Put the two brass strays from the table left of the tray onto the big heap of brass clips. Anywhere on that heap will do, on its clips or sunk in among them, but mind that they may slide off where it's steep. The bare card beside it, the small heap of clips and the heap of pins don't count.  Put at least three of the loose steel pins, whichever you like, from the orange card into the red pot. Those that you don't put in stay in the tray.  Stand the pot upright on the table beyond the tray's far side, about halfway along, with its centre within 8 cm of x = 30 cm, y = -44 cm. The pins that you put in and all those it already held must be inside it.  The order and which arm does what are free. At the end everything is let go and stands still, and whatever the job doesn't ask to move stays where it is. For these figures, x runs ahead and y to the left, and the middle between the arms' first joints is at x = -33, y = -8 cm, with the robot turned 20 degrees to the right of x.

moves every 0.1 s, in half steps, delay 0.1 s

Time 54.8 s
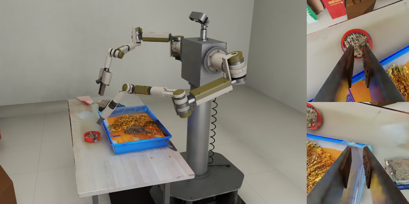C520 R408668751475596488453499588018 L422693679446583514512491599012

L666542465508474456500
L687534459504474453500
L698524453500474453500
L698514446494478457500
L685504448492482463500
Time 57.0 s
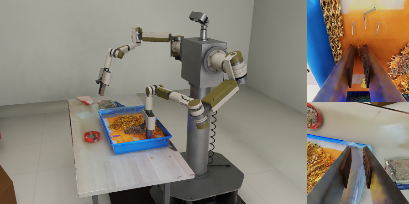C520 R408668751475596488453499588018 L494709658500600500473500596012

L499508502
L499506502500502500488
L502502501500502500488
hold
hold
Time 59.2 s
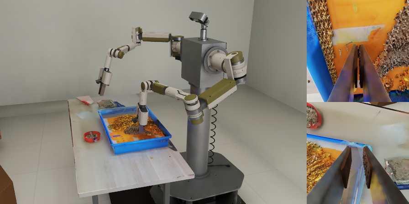C520 R408668751475596488453499588018 L472701665484599506482491598002

L299484557504526548499
L298470552499528551499
L313460551493530549499
L338456543490528545499
L370456536488524538499
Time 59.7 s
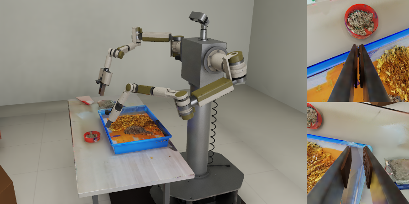C520 R408668751475596488453499588018 L425694677448584513511491599002

L406464525489518530499
L447478517493510519499
L483492506498504506499
hold
hold
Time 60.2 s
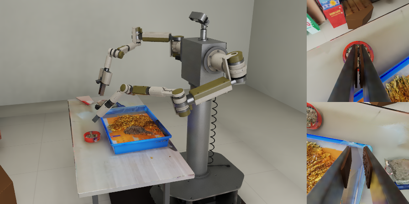C520 R408668751475596488453499588018 L408688681435575515523500597002

hold
hold
L495512502
L483540505
L476574508
L477594511
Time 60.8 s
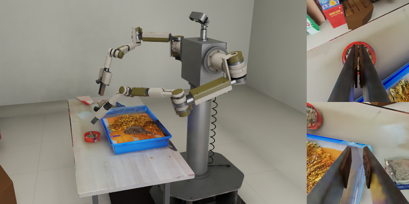C520 R408668751475596488453499588018 L405693681435574515523501597002

L485598512
L493584508
L501556504
L501522503
L501504503
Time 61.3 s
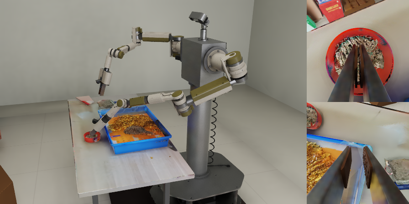C520 R408668751475596488453499588018 L402713682435575515523500597001

hold
hold
hold
L498500499500500500514
L500500500500500500511
hold
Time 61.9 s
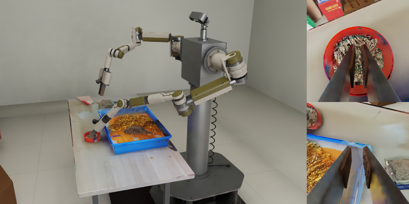C520 R408668751475596488453499588018 L402713682435575515523500597013

hold
hold
hold
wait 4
L500490500
L502462501
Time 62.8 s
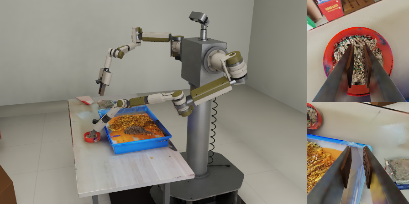C520 R408668751475596488453499588018 L402713683435575515523500597012

L505428498
L511406493
L519402490
L522414487
L517442489
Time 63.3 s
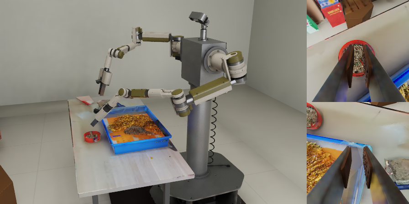C520 R408668751475596488453499588018 L405693682435575515523500597012

L506476494
L501496498
hold
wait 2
L510504497501496496500
L537516492507490488500
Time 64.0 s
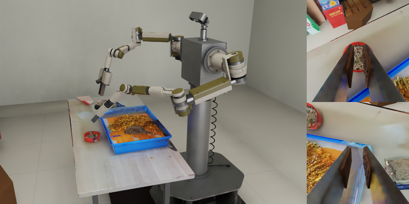C520 R408668751475596488453499588018 L407688681435575515523500597012

L574530489511482474500
L611540481514472462500
L643542475514468456500
L668540470511466451500
L686532461506464449500
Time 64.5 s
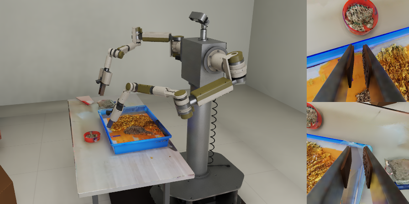C520 R408668751475596488453499588018 L436698677459590511496486599012

L692520459499466451500
L682508456494470457500
L659500456491476465500
L622496462491484473500
L573494475495492483500
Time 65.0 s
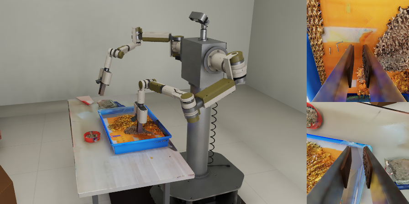C520 R408668751475596488453499588018 L482701666495600501465497593012

L527496491498498493500
hold
hold
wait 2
L498512499
L496524499
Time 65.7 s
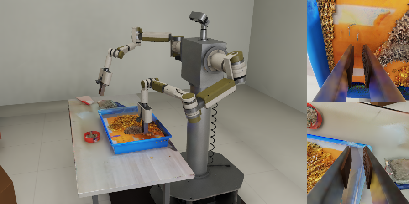C520 R408668751475596488453499588018 L488701664500600499462501593012

L498530499500498500500
L498530499
L498528499
L498526499
L500518500
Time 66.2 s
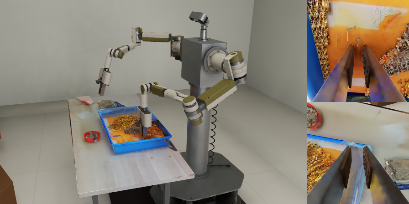C520 R408668751475596488453499588018 L487708664500600500461501592012

L500512500
L500510500
L500506500500500500488
L500502500500500500488
hold
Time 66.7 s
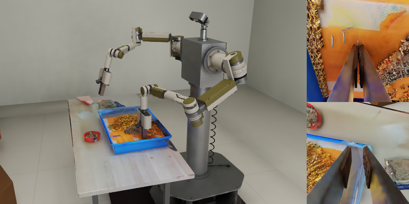C520 R408668751475596488453499588018 L487710664500600500462500592002

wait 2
L500488500
L502476501
L498472499
L498472499
L498470499
